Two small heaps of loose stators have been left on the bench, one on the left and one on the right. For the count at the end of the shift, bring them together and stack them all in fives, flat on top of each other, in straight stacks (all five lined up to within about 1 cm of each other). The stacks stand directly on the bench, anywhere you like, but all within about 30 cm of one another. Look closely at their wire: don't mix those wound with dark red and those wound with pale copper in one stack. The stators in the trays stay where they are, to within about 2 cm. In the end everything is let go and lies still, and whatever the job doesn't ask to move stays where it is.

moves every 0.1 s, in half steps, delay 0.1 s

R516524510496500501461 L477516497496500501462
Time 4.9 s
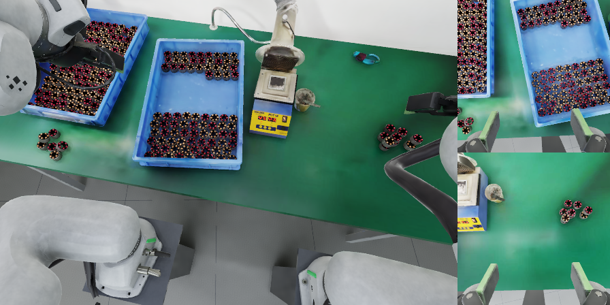C567 R600612320511588546598499479091e559567176 L425613353508588547597503478091e413568204

R533546519490500502461 L456534493492500501462
R549566527486500502464 L436548492490500502464
R561578531484498502475 L424556489488500504474
R568582534482498501484 L419556488488500504484
R570580534482498501494 L420556490488500504494
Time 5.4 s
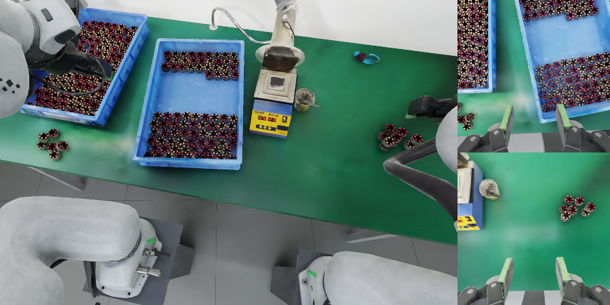C567 R605623324508591540598501479052e561560184 L417621352508590543598501479052e413568205

R572576535482498499500 L420556490488500504500
R574572535482498499500 L420556492487500506500
R574570537482498499500 L420556492489500506500
R576570537482498499500 L420556494489500506500
R577572539482498499500 L418556494489500506500
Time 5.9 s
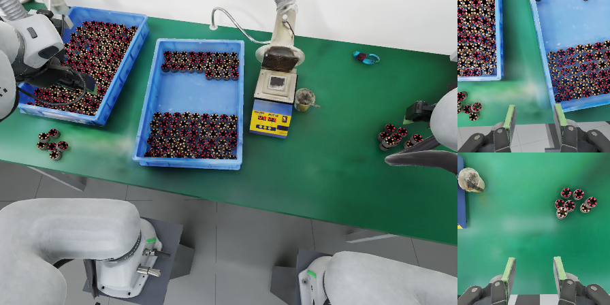C567 R615638329506595531598501479052e567549200 L403631349507593535598500479053e415564208

R575572539482498499500 L419556496488500504500
R573574539482498499500 L417556497488502504500
R571574542482496501500 L417558497489502506500
R569572542482496501500 L417556499489502506500
R567574544482496503500 L415554499489500506500
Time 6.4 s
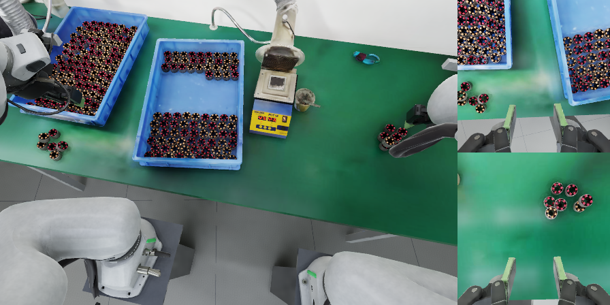C567 R626652333505598521598499479052e574543221 L390641347507596529598499480053e415559214

R566574547482498503500 L413552497487500506500
R564574549484498504500 L411552497487500506500
R564576549484498504500 L409552498487500506500
R564576549484498504500 L407554498487502506500
R564576549484498504500 L409554498487502506500
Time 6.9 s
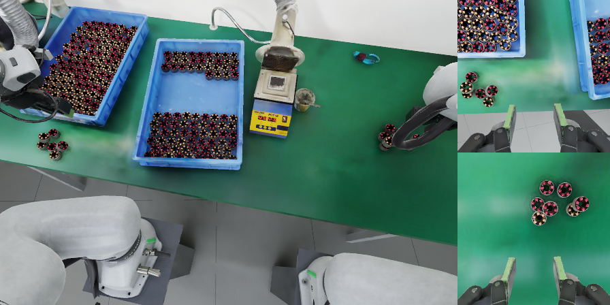C567 R636666338503599510598499480052e580543243 L378651345506597522598499481053e414553224

R560570546486498504500 L406556496487502506500
R555564542486498504500 L402558497485502506500
R548554537488498504500 L408554496485502506500
R541542530490498503500 L407554498485502508500
R534532523492498503500 L407556498485502508500
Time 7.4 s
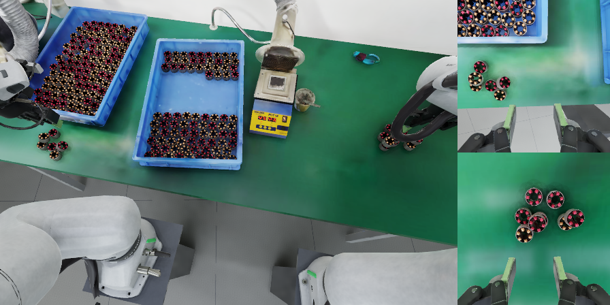C567 R645678344503600502598498480052e584547261 L364662342505599515598498482053e411547238

R529524518493498505500 L413554501487502506500
R520512511495498505500 L411556501487502506500
R513502506497500507500 L413556503486502504500
R509496503 L420552504486502504500
R506494501 L438538507488502504500
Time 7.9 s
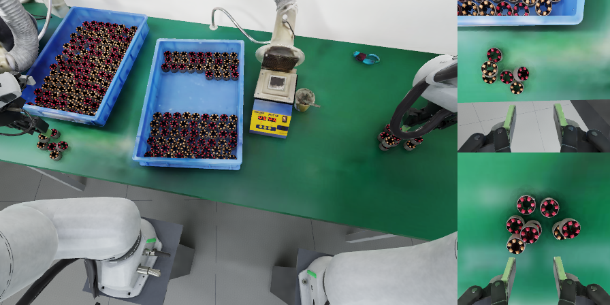C567 R647682347503600499598497481052e586550268 L350672340503600508598498482053e407544253

R506492499 L445532508490502503500
R504494499 L451526510492502503500
R504494499 L455524507494502503500
R502494500 L458522506
R502494500 L465518507
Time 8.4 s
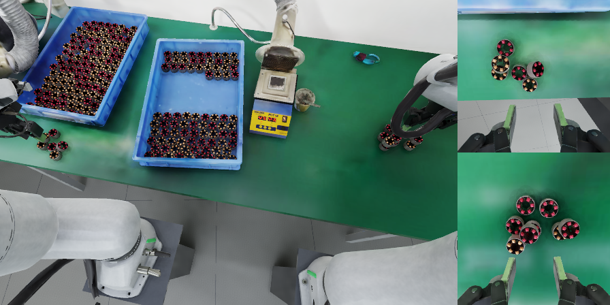C567 R648682347503600499598497480052e586551268 L342677339502600503598499482053e406543266

R502494500 L469514507496502503500
R502494500 L473512508
R502494500 L473512508
R504496499 L475512508
R504498499 L477510508498502500500
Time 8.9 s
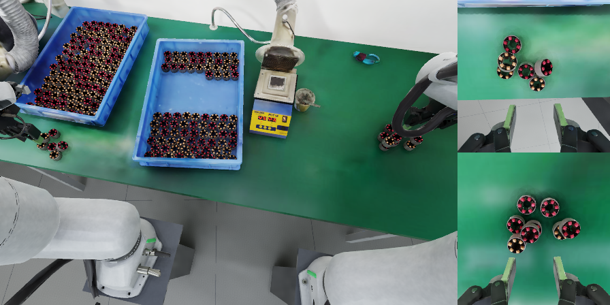C567 R648681347501600499598499480052e586551268 L339680339501600501598499482053e406543273

L481504509
L485500510
L489498510
L493498509
L495498507
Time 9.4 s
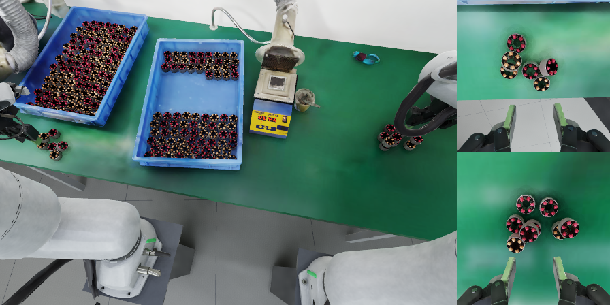C567 R648681346501600499598499481052e587551268 L337681339501600500598499482053e406544276

L497498507
L497498505
L497498505
L499498504
L499498504
L499498504
L499498504
L499498504
L499498504
hold
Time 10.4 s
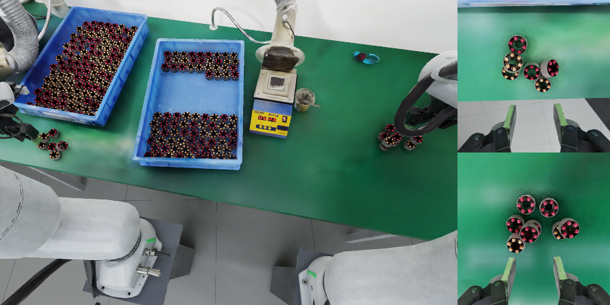C567 R648681347500600499598499481052e587551268 L336680340501600500598499481053e406544277

hold
hold
hold
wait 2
R497504507500514500500
R496510511500530500500
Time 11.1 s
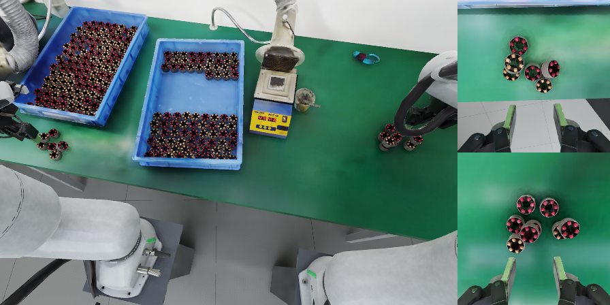C567 R648681347500600499598500480052e587551269 L336680340501600500598499481053e406544277

R494518515500542498500
R495524517500550498500
R496530517500552498500
R497532519499554496500
R501534518499554496500
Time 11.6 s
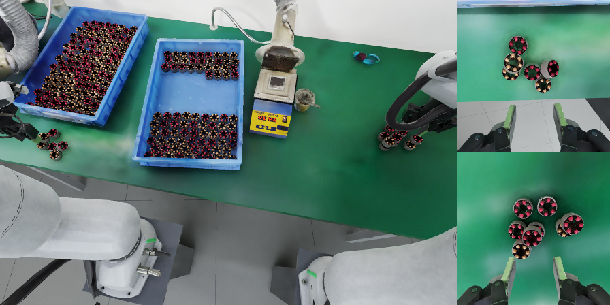C567 R647685348498600499589501454052e587552271 L336680340501600500598499481053e406544277

R503534518499554494500
R504534516499554494500
R508532513501554494500
R508532511501556494500
R509532509501556494500
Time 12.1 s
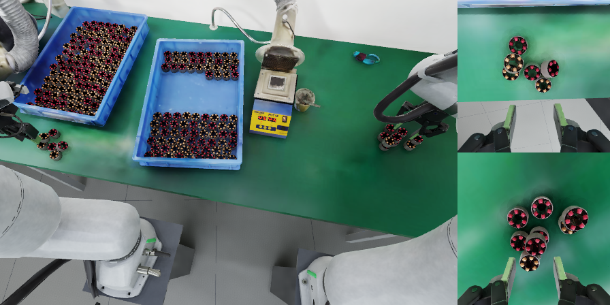C567 R646690350497600499570501428052e587555276 L336680340501600500598499481053e406544277

R509540507499540492500
R509544505499524492500
R509546505499514492500
R509542507501508494500
R509536507501506494500
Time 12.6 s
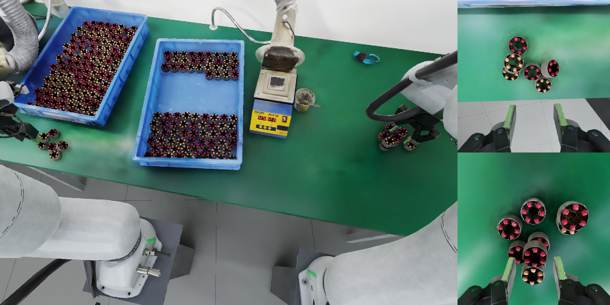C567 R646697350497600498558500418052e587558280 L336680340501600500598499481053e406544277

R507526509501504494500
R505522509501502494500
R505520509503502493500
R505520507503502495500
R505516503
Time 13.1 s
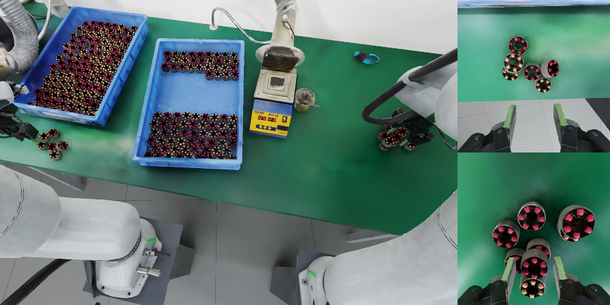C567 R646701350498600498556499417052e588560283 L336680340501600500598499481053e406544277

R504512501
R506506499
R504500497
R504500499
R504500499
R504500499
R504500499
R504500499
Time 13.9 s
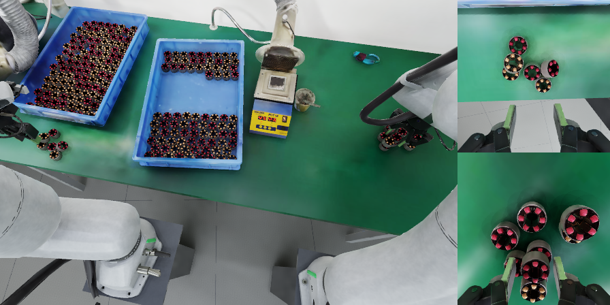C567 R646702350498600498556499417052e588560283 L336680340501600500598499481053e406544277

R504500497
R499502494
R499500494
R497500496
R497498496
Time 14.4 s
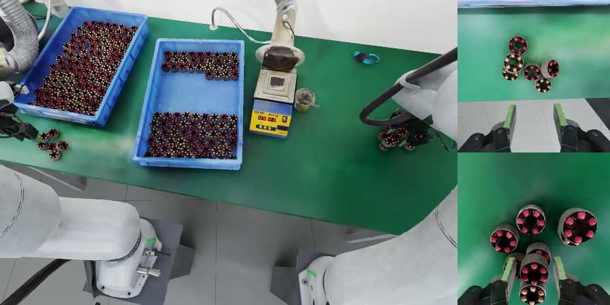C567 R647703350500600499556499417052e588560283 L336680340501600500598499481053e406544277

R497498496
R497498496
R497498496
R497498496
R497498496
R498498498
R498496498
R498496500
R498496500
R498496500
R498496500
R498496500
R498496500
R498496500
R498496498
R498496498
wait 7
R502500500498500498460
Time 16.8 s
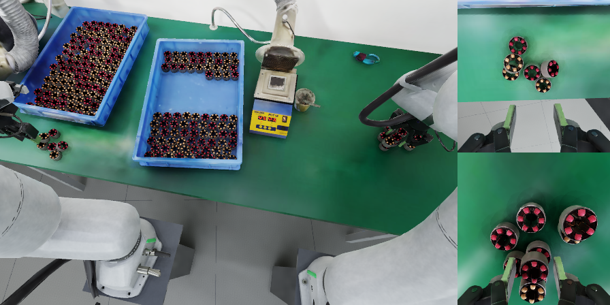C567 R646703350500600499556500417052e588560283 L336680340501600500598499481053e406544277

R502500500498500498460
R502500500498500498460
R502502500498500500462
R504502497498502500465
R504502497498502500466
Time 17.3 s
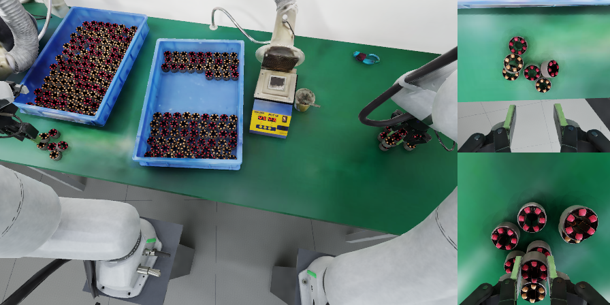C567 R646702350500600499556499417035e587560283 L336680340501600500598499481053e406544277

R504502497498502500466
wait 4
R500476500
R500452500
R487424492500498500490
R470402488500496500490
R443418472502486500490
